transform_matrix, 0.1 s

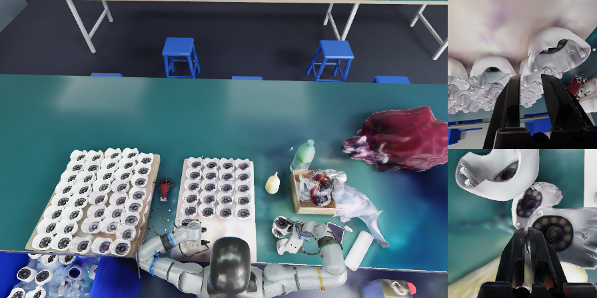R 229 -245 82, 26 23 -94, 40 86 32, 5. L 248 171 75, 49 14 -86, -12 99 9, 22. Camera -121 16 1184, 57 3 -82, 4 -100 -1
right matrix: -0.882 0.396 0.258 0.229 0.454 0.859 0.235 -0.245 -0.129 0.324 -0.937 0.082; gripper: 0.005
left matrix: -0.861 -0.119 0.494 0.248 -0.059 0.989 0.135 0.171 -0.505 0.087 -0.859 0.075; gripper: 0.022

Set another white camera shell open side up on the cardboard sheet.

right matrix: -0.883 0.396 0.253 0.228 0.454 0.859 0.237 -0.242 -0.124 0.324 -0.938 0.083; gripper: 0.000
left matrix: -0.863 -0.123 0.490 0.248 -0.061 0.988 0.140 0.174 -0.502 0.091 -0.860 0.076; gripper: 0.023
